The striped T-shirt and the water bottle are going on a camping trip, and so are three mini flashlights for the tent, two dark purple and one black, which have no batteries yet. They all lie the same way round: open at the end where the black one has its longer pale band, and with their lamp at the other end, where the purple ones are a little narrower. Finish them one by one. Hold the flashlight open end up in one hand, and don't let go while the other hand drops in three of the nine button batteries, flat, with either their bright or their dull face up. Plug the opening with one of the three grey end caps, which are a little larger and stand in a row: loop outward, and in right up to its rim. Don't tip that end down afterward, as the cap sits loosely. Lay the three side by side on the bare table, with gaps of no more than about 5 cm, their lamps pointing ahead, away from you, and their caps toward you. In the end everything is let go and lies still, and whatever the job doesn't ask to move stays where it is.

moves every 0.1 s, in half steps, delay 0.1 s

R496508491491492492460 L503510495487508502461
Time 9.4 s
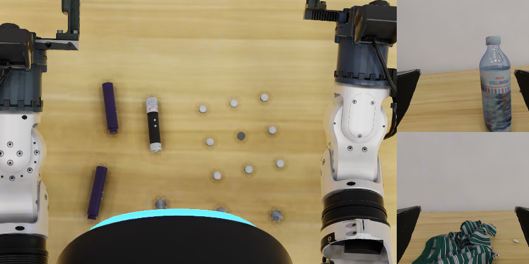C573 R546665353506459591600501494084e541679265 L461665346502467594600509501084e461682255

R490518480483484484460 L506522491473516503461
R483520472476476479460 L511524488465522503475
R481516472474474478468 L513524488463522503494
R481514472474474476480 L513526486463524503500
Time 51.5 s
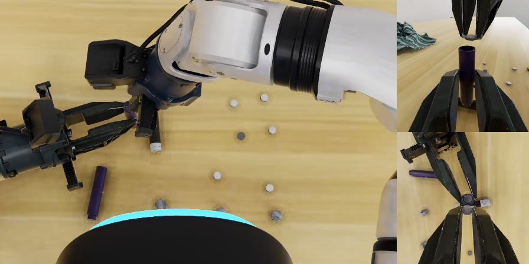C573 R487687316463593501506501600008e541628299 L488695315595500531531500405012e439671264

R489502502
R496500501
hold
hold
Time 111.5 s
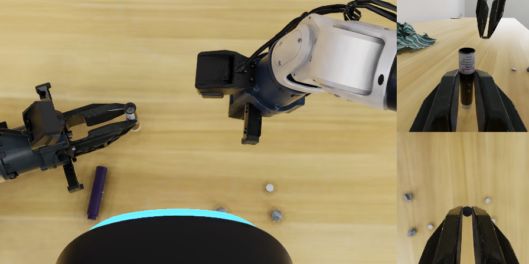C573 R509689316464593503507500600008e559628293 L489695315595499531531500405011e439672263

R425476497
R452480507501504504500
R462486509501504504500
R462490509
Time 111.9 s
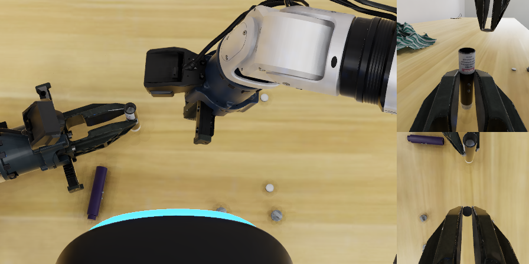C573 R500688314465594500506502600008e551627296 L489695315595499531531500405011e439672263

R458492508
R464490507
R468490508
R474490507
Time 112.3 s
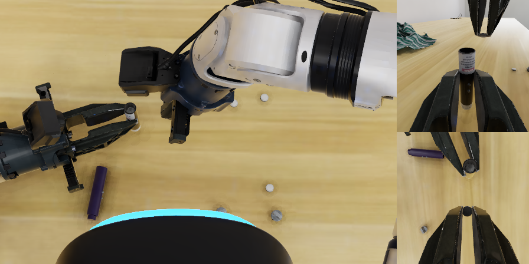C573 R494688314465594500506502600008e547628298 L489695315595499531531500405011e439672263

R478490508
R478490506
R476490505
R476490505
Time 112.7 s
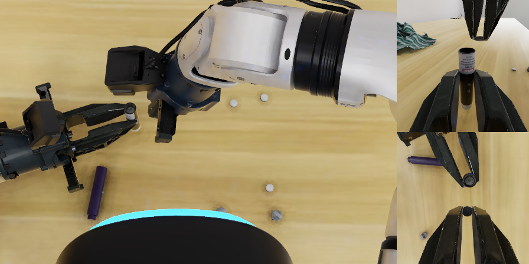C573 R491689314465594500506502600008e544628298 L489695315595499531531500405011e439672263

R482490507
R487488505
R491488504
R491488504
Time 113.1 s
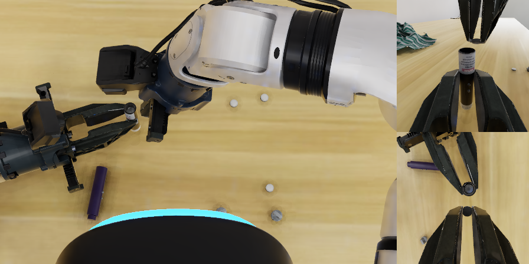C573 R490689315465594501506502600008e543628299 L489695315595499531531500405011e439672263

R491488504
R491490504
R493492503
R496494501
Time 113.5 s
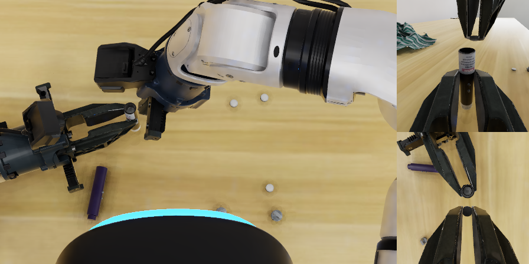C573 R489688315464593501507501600008e543628299 L489695315595499531531500405011e439672263

R498496500
hold
hold
hold
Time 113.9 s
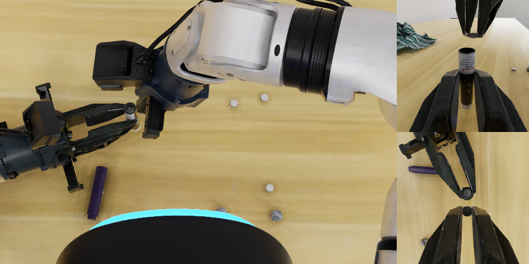C573 R488687315463593501507501600008e542628299 L489695315595499531531500405011e439672263

hold
R494502501
R487504502
R485506501
R487506504
R485506503
R485506501
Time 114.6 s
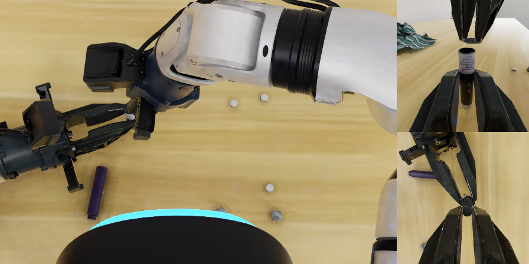C573 R486688315463593501506501600008e540629299 L489695315595499531531500405011e439672263

R493504503
hold
hold
hold
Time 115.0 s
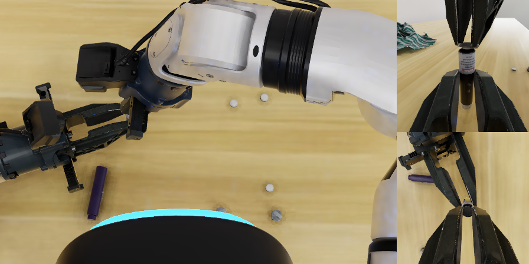C573 R485688315463593501507501600008e539629299 L489695315595499531531500405011e439672263

R500502500500500500504
hold
hold
hold
hold
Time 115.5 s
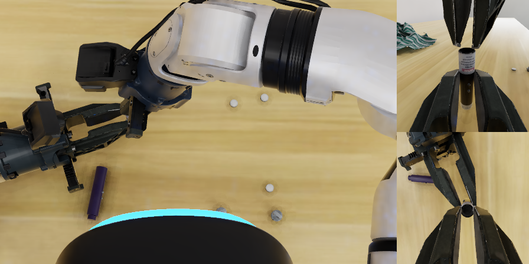C573 R485688315463593501507501600010e539629299 L489695315595499531531500405011e439672263

hold
R522500494500500500513
R545498491500500500513
R553514470498500500508
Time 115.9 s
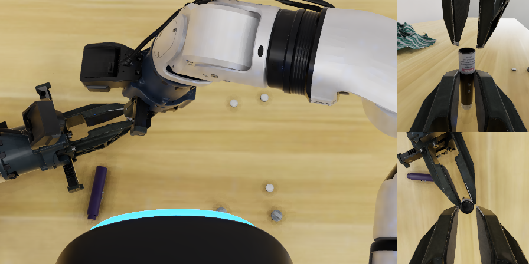C573 R489688316463593502508501600022e543630299 L489695315595499531531500405011e439672263

R550528453
R542536441
R544536444
R542538443
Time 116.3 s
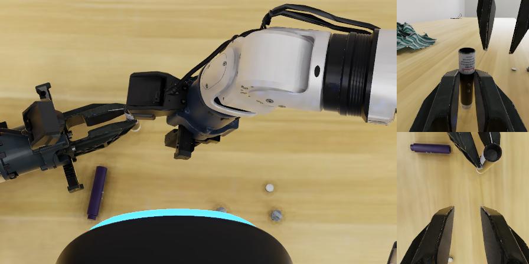C573 R499695307463593502509502600023e553633296 L489695315595499531531500405011e439672263

R540538441
R529526457
R524522464
R523522468
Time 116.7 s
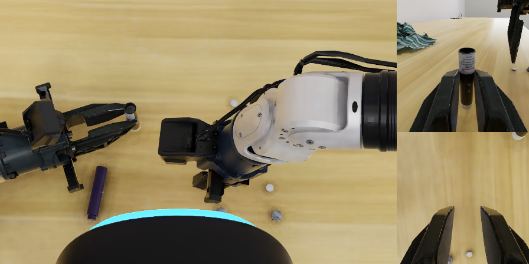C573 R504699300462593501509503600023e559636293 L489695315595499531531500405011e439672263

R525522468
R520518473
R517516477
R514514480
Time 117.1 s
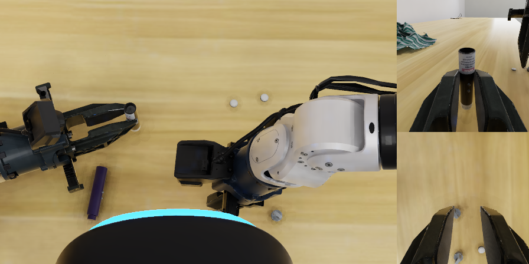C573 R507702296462593501508502600023e562638291 L489695315595499531531500405011e439672263

R509510485
R509508487
R509510485
R512512482
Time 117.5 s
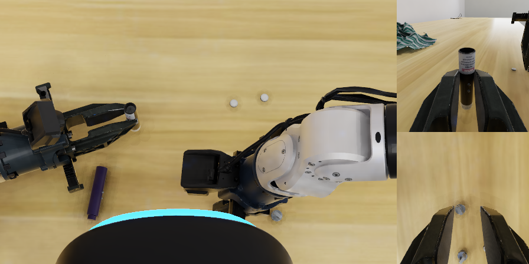C573 R508703294462593501508502600023e564639290 L489695315595499531531500405011e439672263

R512512482
R509508485
R506506489
R504504491
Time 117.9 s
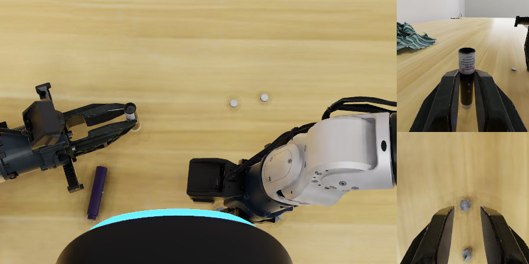C573 R509704293462592502508502600023e565639289 L489695315595499531531500405011e439672263

R504504493
R504504493
R504504493
R504502493
R503500495
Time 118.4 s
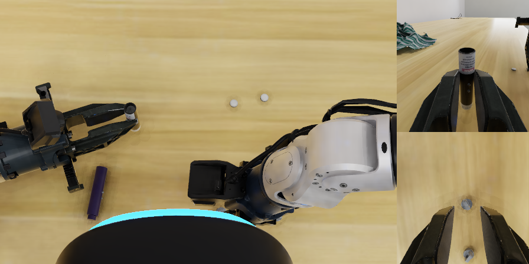C573 R510705292462593501508502600023e565639289 L489695315595499531531500405011e439672263

R500500498
hold
hold
R500510500
R498518502
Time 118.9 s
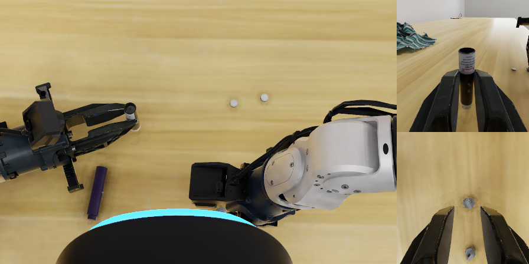C573 R510705292462593501508502600023e565640289 L489695315595499531531500405011e439672263

R497520504
R497514505
R499514504
R498516502
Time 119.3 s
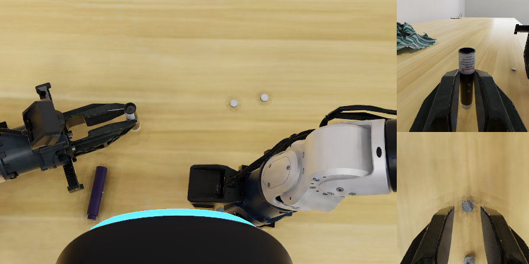C573 R510708293462593501508502600023e564642289 L489695315595499531531500405011e439672263

R498516502
R498512502
R500506502
hold
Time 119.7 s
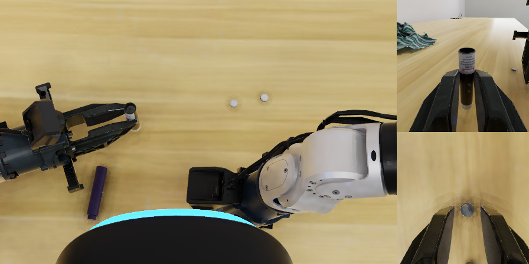C573 R510710293463593501508502600023e564643289 L489695315595499531531500405011e439672263

hold
hold
R500500500500498500485
R500500500500498500485
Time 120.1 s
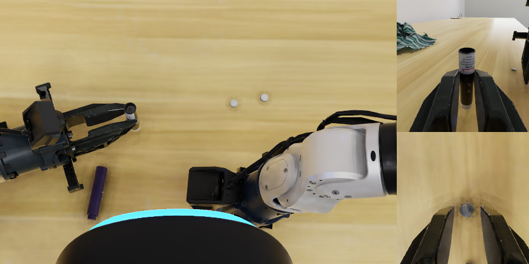C573 R509710293462593501508502600017e564643289 L489695315595499531531500405011e439672263

R500500502500500500491
hold
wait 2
R498480502501500496505
R495460505500500492500
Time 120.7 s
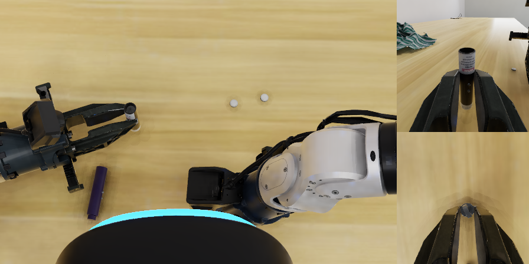C573 R510710293463593502507501600011e562641290 L489695315595499531531500405011e439672263

R491424504497500483500
R489402506496500479500
R479392512493500474500
R473394521491502472500
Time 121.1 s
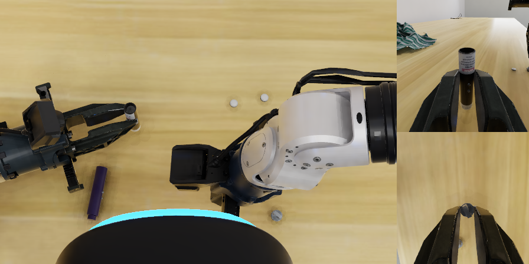C573 R507694297475597503505499600011e556632294 L489695315595499531531500405011e439672263

R460430539491506482500
R454466548491508492500
R450488555496506499500
R467488553504504501500
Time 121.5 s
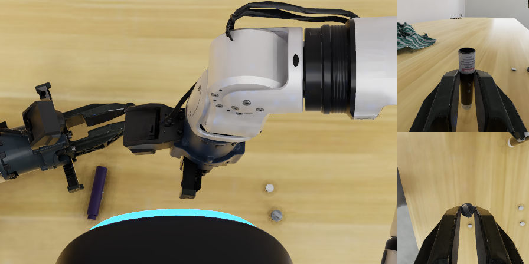C573 R499686303483599498506503600011e544624298 L489695315595499531531500405011e439672263

R473492546504504501500
R473498542
R472500539
R480498541504504501500
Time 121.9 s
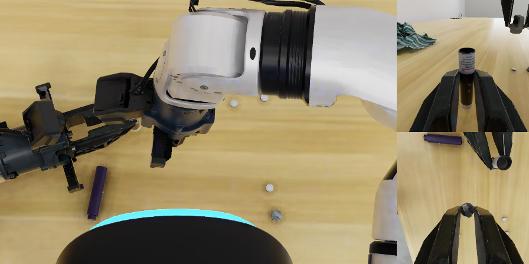C573 R494686308484599498506503600011e537624299 L489695315595499531531500405011e439672263

R483496533
R485496525
R487496524
R487498522
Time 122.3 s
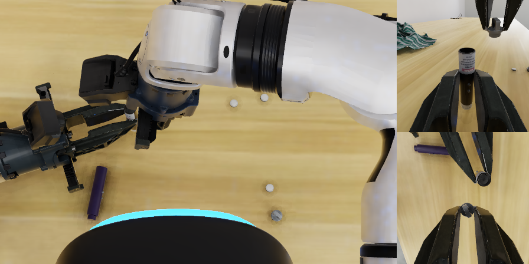C573 R491686312484599498506503600011e533624298 L489695315595499531531500405011e439672263

R489496524
R489496522
R492496521
R495496515
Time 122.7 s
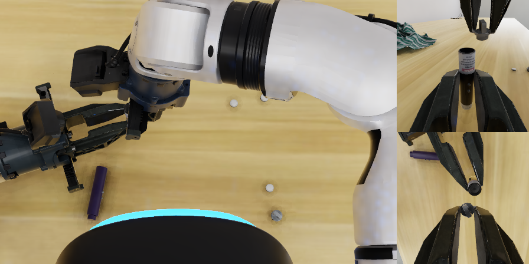C573 R489687314483599498506503600011e531624298 L489695315595499531531500405011e439672263

R498494512
R500494508
R500494508
R498496508
R498494508
R500496508
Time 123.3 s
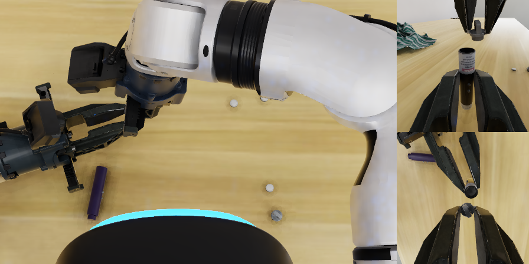C573 R489686315483599499507502600011e530624298 L489695315595499531531500405011e439672263

R501498504
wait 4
R494502499
R490506500
R488506500
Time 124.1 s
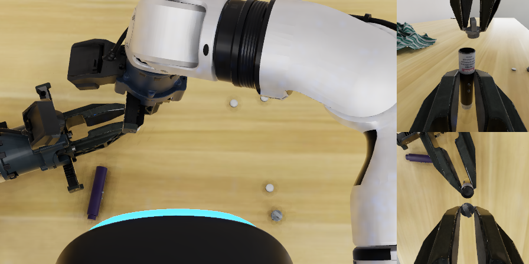C573 R488686315483599499507502600011e530624298 L489695315595499531531500405011e439672263

R488508500
R488510500
R490508498
R496506499
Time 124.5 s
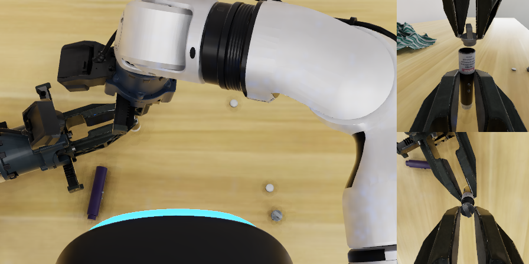C573 R486687315483599500507501600011e528625298 L489695315595499531531500405011e439672263

R500504498
R500504498
R500504498
hold
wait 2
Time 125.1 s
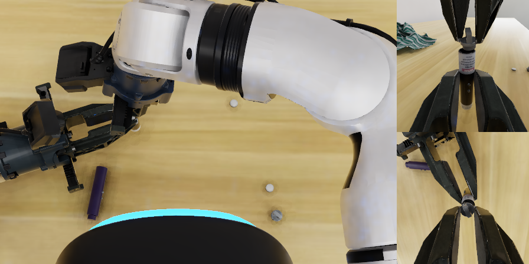C573 R486688315483599499507502600011e528625298 L489695315595499531531500405011e439672263

hold
R500504500
R500508500
R500506500
R500504500
hold
R500502500
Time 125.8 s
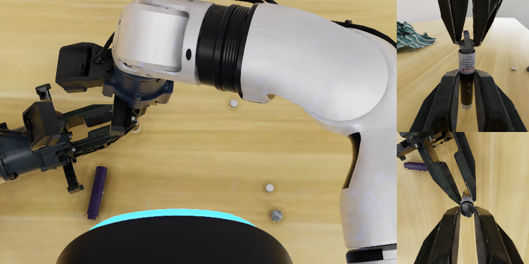C573 R485688315483598500507502600011e527626298 L489695315595500531531499405011e439672263

R500502500
R498502500
hold
R496502499
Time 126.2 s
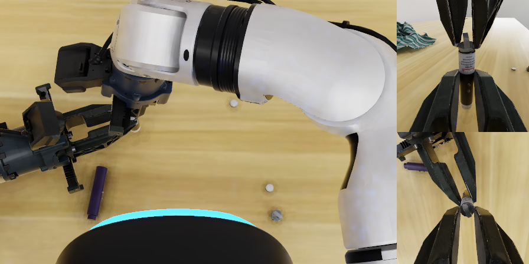C573 R485689315483599499507502600011e527626298 L488695315595500531531499405011e439672263

R496502499
R496502499
R496502497500500508500
R496502497502500513500
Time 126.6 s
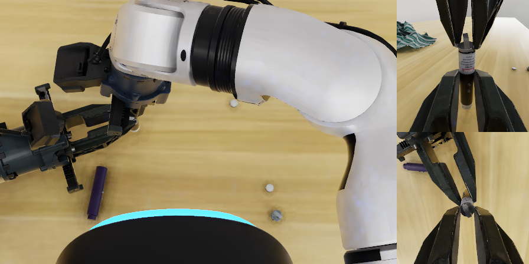C573 R485689316482598499507502600011e528626298 L488695315595500532532499405011e439672263

R498500498501500516500
R498500498501498516500
R497500495500498518500
R499500496502500519500
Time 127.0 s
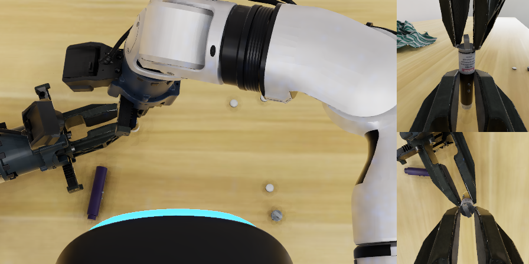C573 R485689316472596500507502600011e533628299 L488695315595500532532499405011e439672263

R497500493501498516500
R499500496502498513500
R497500495500498508500
R499500496
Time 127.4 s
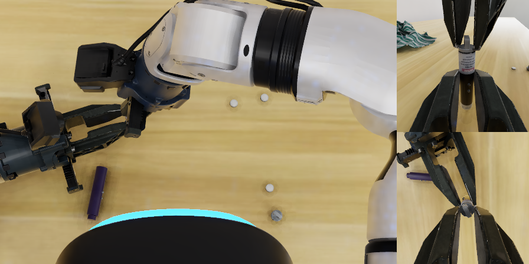C573 R485689315465594501507502600011e538629299 L488695315595500531531499405011e439672263

hold
hold
hold
hold
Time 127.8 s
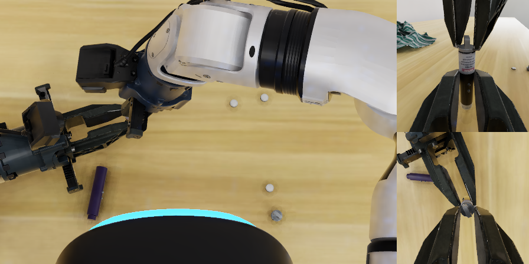C573 R485689315464593501507501600011e539629299 L488695315595500531531499405011e439672263

R498498498498500500514
R498498498498500500508
R498496498
R497494495
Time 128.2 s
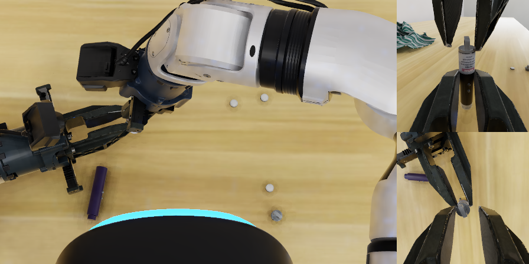C573 R486689316464593502508501600020e539629299 L489695314595500531531499405011e439672263

R499486496
R499480496
R501474496499500504500
R500468498 L498506500
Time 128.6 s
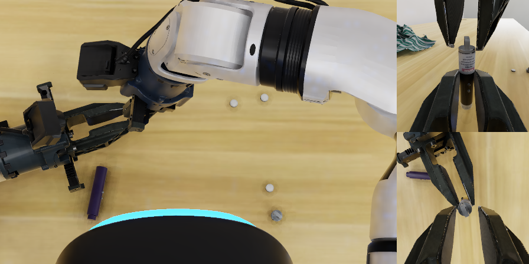C573 R486688315465594501507501600019e539628299 L489694315595499531531501405011e439672263

R498474500 L498506498
R496482499 L498506498
R496490501 L498506498
R496490501 L498504498
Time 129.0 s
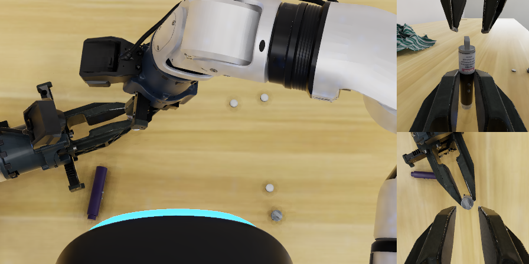C573 R487685315464593501508501600019e540627299 L489694315595499531531500405011e439672263

R495490503
R494490501
R496492501
R498496502
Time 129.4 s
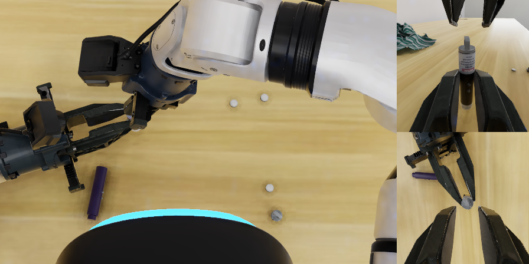C573 R486684315464593501507501600019e540627299 L489694315595499531531500405011e439672263

hold
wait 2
R520498500
R542496496
R560510484 L494502499502506511490
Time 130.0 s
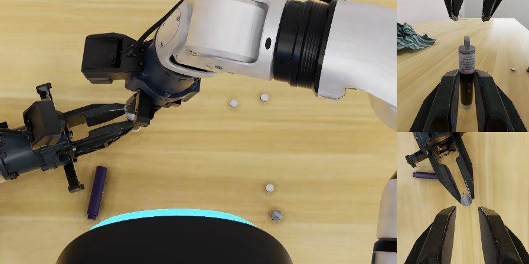C573 R490683316463593502509501600019e544626298 L489695315595499531531500405011e439671263

R566526475 L490502498506512522490
R559532471 L493502496507516524490
R557540471 L495502497508516522490
R555548468 L493502496508516522490
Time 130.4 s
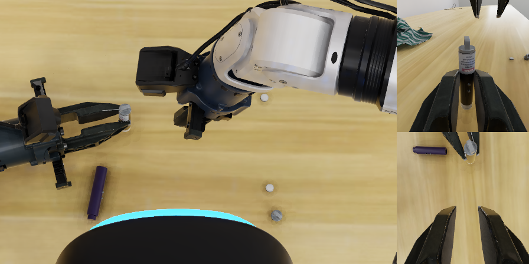C573 R501687312462593501509503600019e555628295 L486695315596510525524506403011e436669265

R558554465 L491502496507516524490
R558552465 L491502494507516524490
R558552465 L493502495507516524490
R556554462502494500500 L493500496509518524490
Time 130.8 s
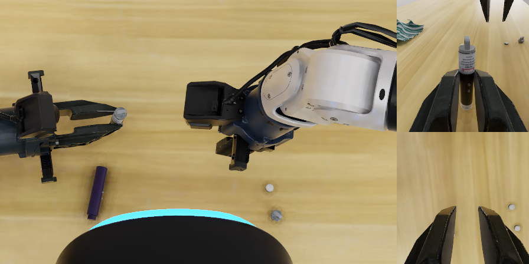C573 R511696307462593501510503599019e564632290 L484696314596524517514513402011e434665267

R558554463 L488502498511520529490
R558554463 L484502497510522533490
R535536470500494500500 L491502496508516522490
R523526478 L491502496507516524490
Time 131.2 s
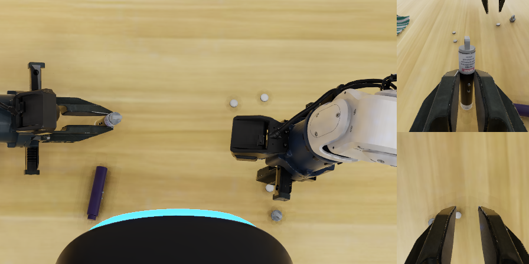C573 R521704302462592503510501600019e571634284 L482697313591540508500520402011e431661269

R516520479 L488502498509518528490
R516518481 L482500498513522535490
R507512485 L480502496513522537490
R501508486 L482504496513524537490
